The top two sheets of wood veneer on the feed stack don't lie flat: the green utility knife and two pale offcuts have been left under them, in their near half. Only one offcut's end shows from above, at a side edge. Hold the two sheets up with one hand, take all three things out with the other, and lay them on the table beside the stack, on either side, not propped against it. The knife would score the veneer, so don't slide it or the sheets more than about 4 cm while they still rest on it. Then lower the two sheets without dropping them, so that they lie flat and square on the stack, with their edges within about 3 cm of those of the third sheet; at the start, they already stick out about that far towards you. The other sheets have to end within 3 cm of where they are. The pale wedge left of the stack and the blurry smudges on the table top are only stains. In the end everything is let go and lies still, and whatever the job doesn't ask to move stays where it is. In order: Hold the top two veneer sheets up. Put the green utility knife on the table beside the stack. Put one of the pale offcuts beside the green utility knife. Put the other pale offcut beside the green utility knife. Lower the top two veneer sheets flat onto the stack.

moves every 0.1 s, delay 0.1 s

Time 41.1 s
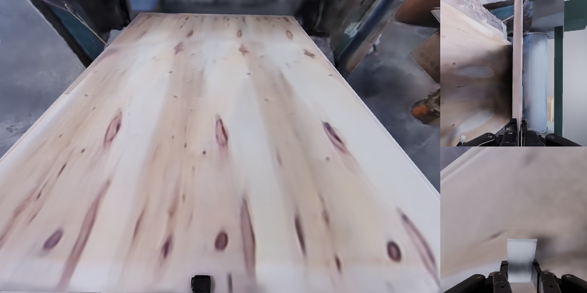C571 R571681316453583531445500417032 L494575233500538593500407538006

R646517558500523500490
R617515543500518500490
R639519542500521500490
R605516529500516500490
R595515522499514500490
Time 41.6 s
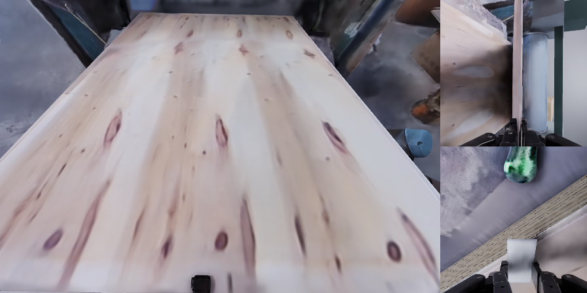C571 R608685331461583540429500430032 L494575233500538593500407538006

R564512513499510500490
R541509507499506500490
R523506503499503500490
R512505501
R506504500
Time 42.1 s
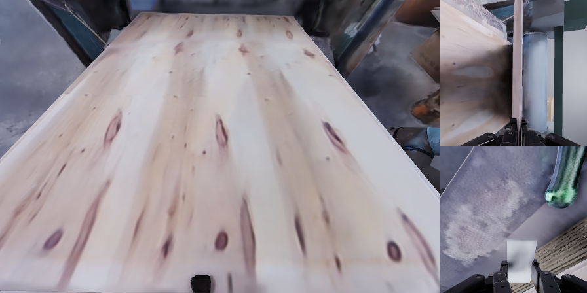C571 R624687335464583543424500436032 L494575233500538593500407538006

R503504500
R502503500
R500502500
hold
hold
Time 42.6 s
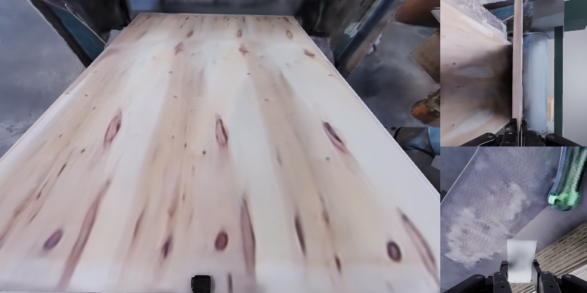C571 R625688335464583542423500436032 L494575233500538593500407538006

hold
R499506500
R499512500
R499518500
R499519500
R499521500
R500522500
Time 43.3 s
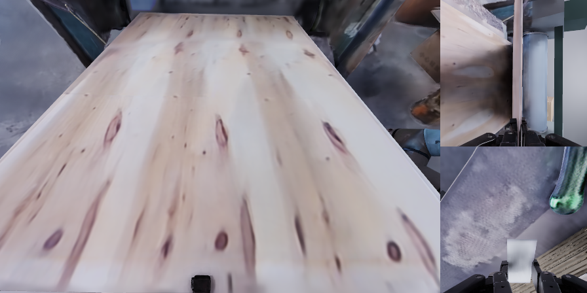C571 R625692335464583542423500436032 L494575233500538593500407538006

R500523500
R500522500
R500523500
R500523500
R499524500
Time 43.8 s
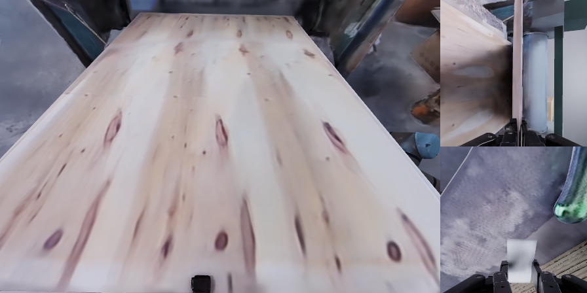C571 R625698335464583542423500436032 L494575233500538593500407538006

R499522500
R499523500
R500523500
R500524500
R499522500
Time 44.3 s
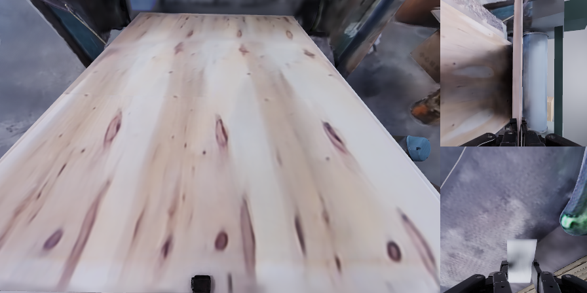C571 R625705335464583542423500436032 L494575233500538593500407538006

R499520500
R499519500
R499515500
R500513500
R500509500501500500516
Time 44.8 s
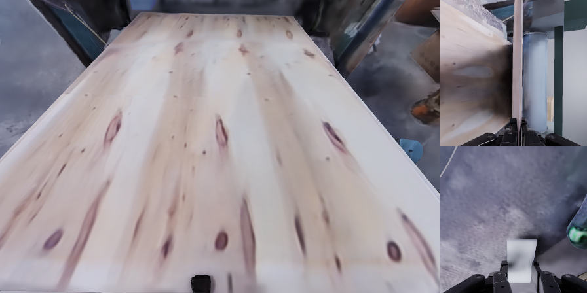C571 R624711335464583542423500436032 L494575233500538593500407538006

R500506500501500500516
R500504500500500501516
R499502500500500501516
R500493499500501501514
R500485500
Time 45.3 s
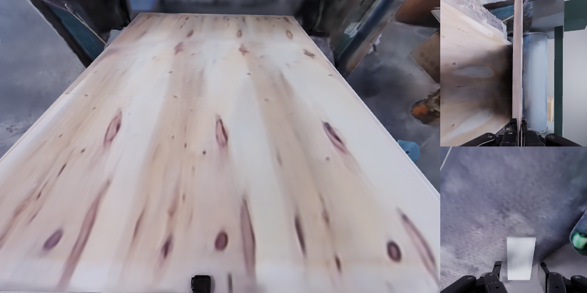C571 R624713335464583542424500436048 L494575233500538593500407538006

R500467500
R500450500
R500438501
R500431501
R500428501
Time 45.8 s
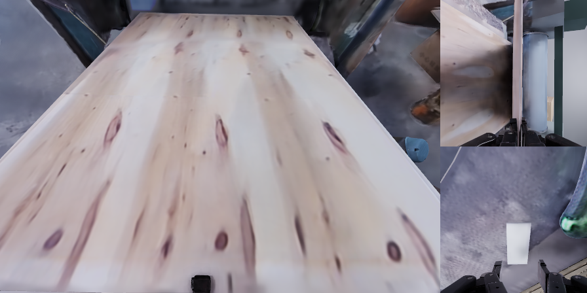C571 R624701335464583542423499436048 L494575233500538593500407538006

R500426500
R500442500
R500459500
R500475500
R500485500
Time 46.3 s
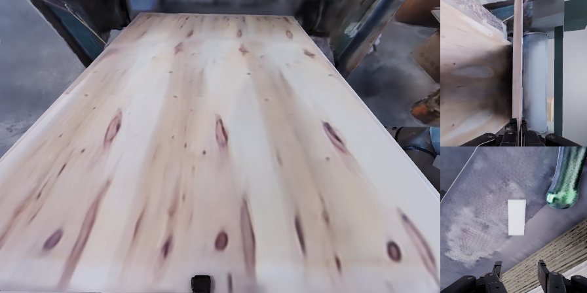C571 R624685335464583542423499436048 L494575233500538593500407538006

R500491500
R500494500
R500497500
hold
hold
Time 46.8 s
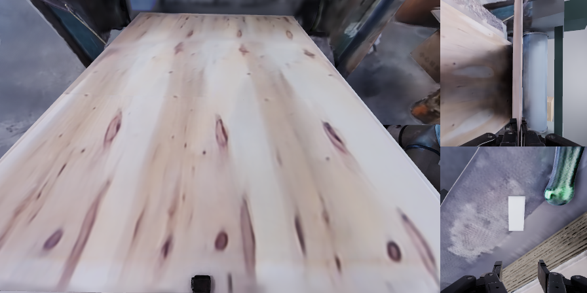C571 R624682335464583543423499436048 L494575233500538593500407538006

hold
R500502500
R500502500
R500502500
R500502500
R500502500
R500502500
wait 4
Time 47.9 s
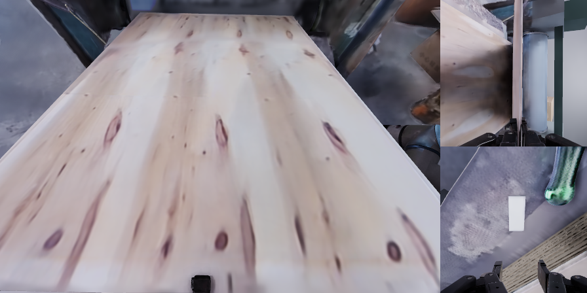C571 R624683335464583543423499436048 L494575233500538593500407538006

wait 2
R499499497500498499500
R495499489499495498500
R489500475499490496500
R480499458498485494500
R472499441497479493500
R464500425497473492500
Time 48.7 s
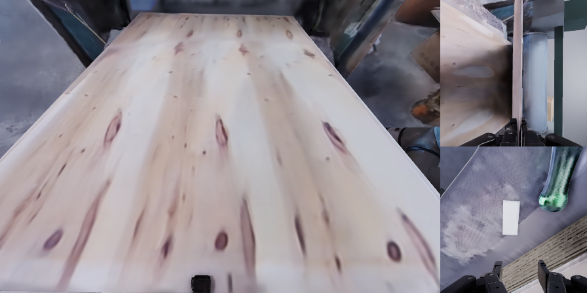C571 R621684328463585538429501429048 L494575233500538593500407538006

R457501410496468492500
R451502398496463493500
R446503389496460494500
R443504383497459496500
R442505381497459498500
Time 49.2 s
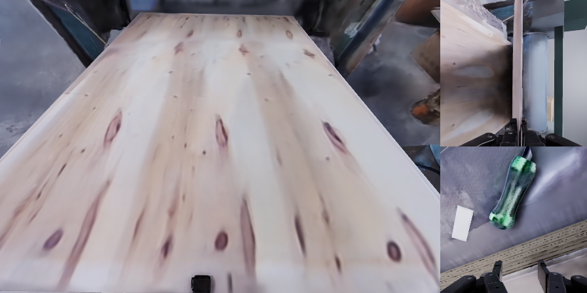C571 R608685299459589520459502409048 L494575233500538593500407538006

R455504409498469499500
R457504412499470500500
R459504417499472501500
R460504420499473502500
R464504428499475503500
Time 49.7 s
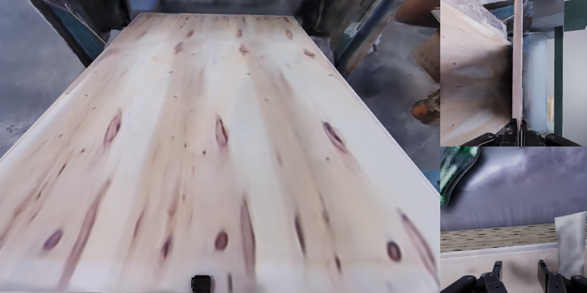C571 R594686270455589504492500400048 L494575233500538593500407538006

R472503444500481502500
R482502462500487502500
R489501478500493501500
R495500488500496500500
R498500494
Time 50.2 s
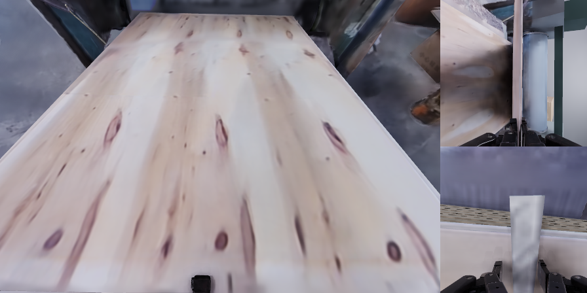C571 R588687257453588496508500400048 L494575233500538593500407538006

R499499497
R499499498
hold
hold
hold
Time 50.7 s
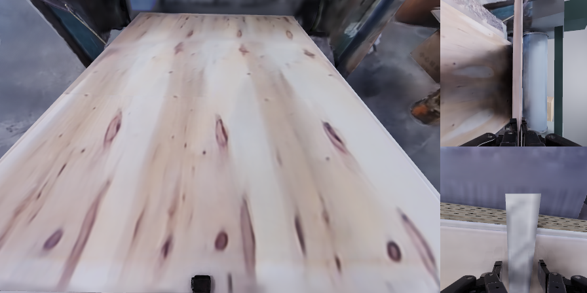C571 R588687256453588496509500400048 L494575233500538593500407538006

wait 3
R500502500
R501503500
R501504500
R501505500
R501505499
R501506499
R501506499
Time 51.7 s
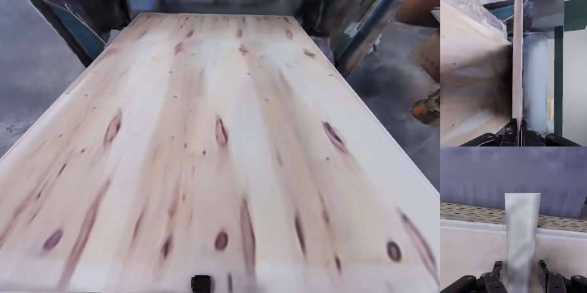C571 R588688256454588496509500400048 L494575233500538593500407538006

R500505499
R500505499
R500505499
R501505500
R501505500
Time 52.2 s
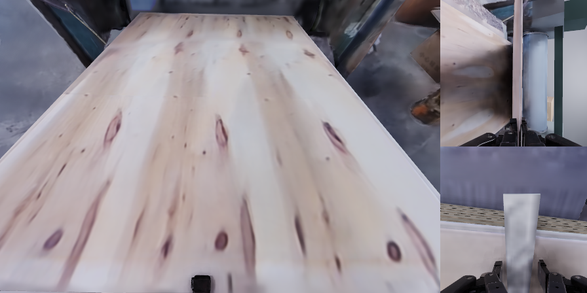C571 R587689256454588496509500400048 L494575233500538593500407538006

R501505500
R501506500
R501505500
R501504500
R501503500
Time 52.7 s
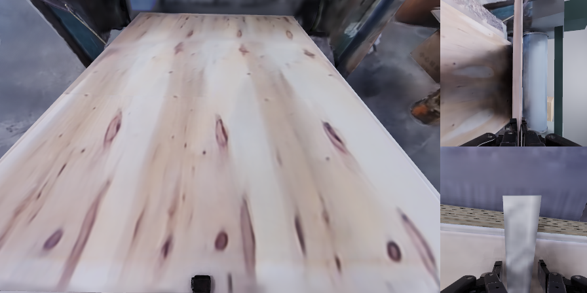C571 R588690256454588496509500400048 L494575233500538593500407538006

R500503500
R500502500
hold
hold
R500500500500500501460
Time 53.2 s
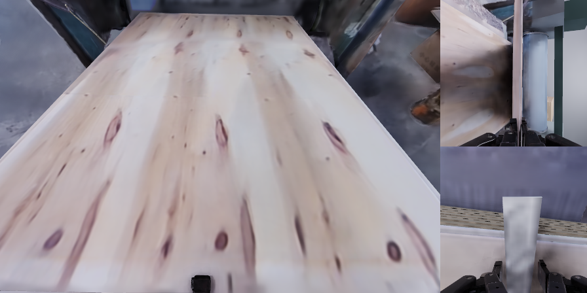C571 R588691256454588496509500400048 L494575233500538593500407538006

R500500500500500500460
R500499500500500500460
hold
R500500500500500500464
R500500500500500500464
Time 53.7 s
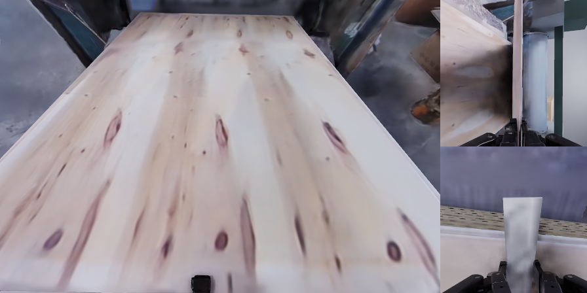C571 R588691255453588496509500400036 L494575233500538593500407538006

R500500500500500500464
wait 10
R500492500
R500485500
R500473500
R500461501
R500467501
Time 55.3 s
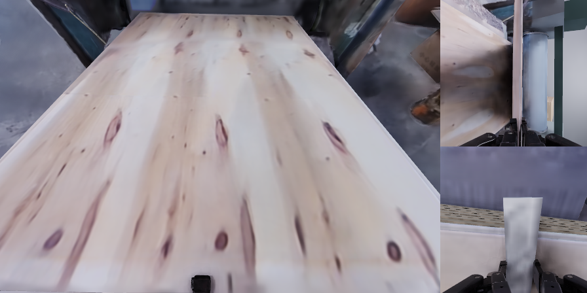C571 R588687255453588495509499400036 L494575233500538593500407538006

R500475501
R500484501
R500491501
R500494501
R500497500
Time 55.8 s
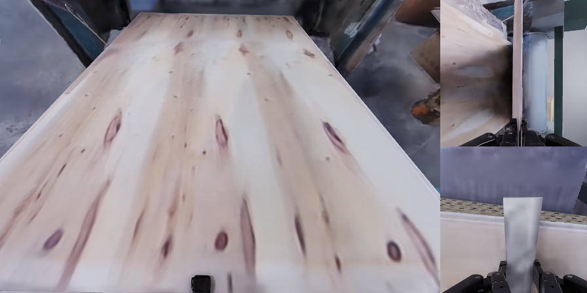C571 R588681255453588495509499400036 L494575233500538593500407538006

hold
hold
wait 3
R502502501500501500490
R506503504500506499490
R512505508500512498490
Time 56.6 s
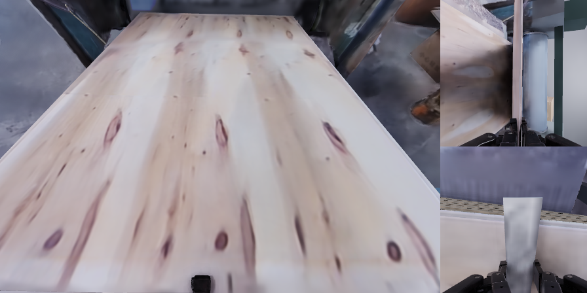C571 R588680256453588496508500400036 L494575233500538593500407538006

R520508513499520497490
R529509517499528496490
R536510520499535496490
R543511522499540496490
R548511523500544497490
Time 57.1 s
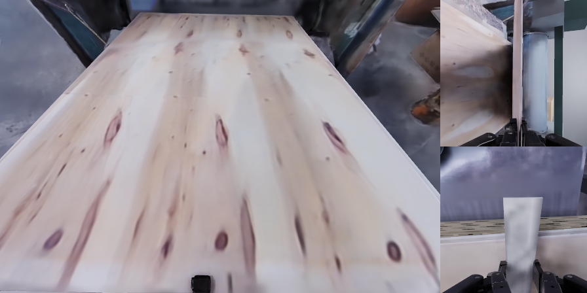C571 R595683260457590507482499402036 L494575233500538593500407538006

R551509523500547498490
R553508522501549500490
R552506519502548501490
R550504517503546503490
R547502514503542503490
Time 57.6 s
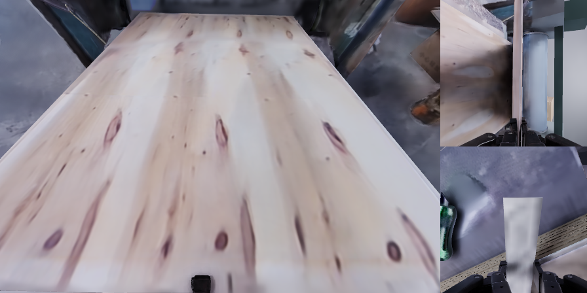C571 R611685267467591527437501422036 L494575233500538593500407538006

R541501511503537504490
R534500508503531504490
R525500505502523503490
R516500503502515502490
R509501501501508501490
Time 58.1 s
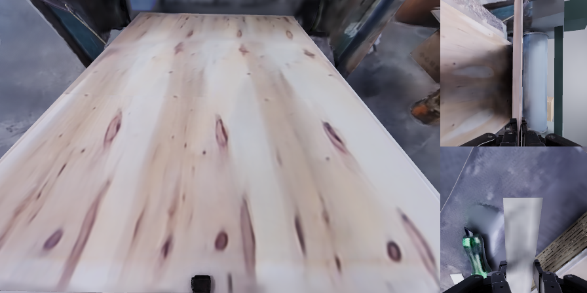C571 R621685270476589539415500447036 L494575233500538593500407538006

R505501500500504501490
R503501500
hold
R501507500
R500512500
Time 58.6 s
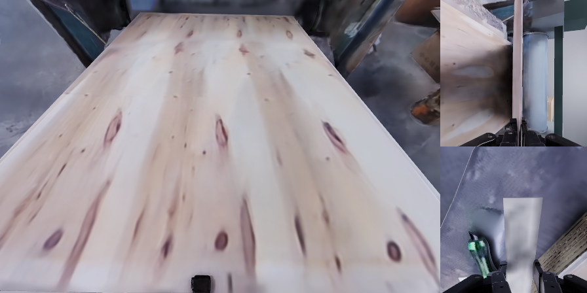C571 R622685270477588540413500450036 L494575233500538593500407538006

R500518500
R500522500
R499518500
R499519500
R499519500
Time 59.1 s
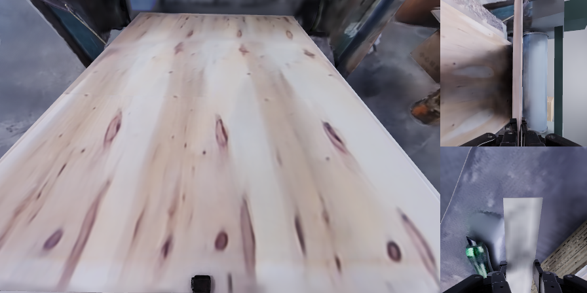C571 R623690270476588540413500450036 L494575233500538593500407538006

R499521500
R499523500
R499519500
R499519500
R499520500
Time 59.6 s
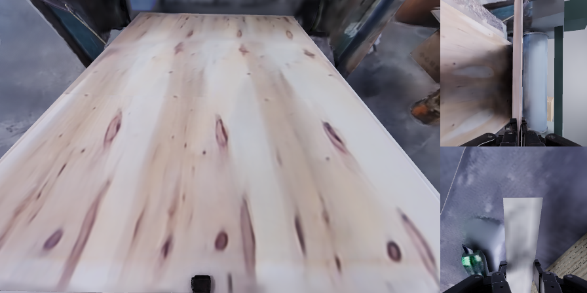C571 R623696270476588540413500450036 L494575233500538593500407538006

R499522500
R499523500
R499519500
R499519500
R499520500
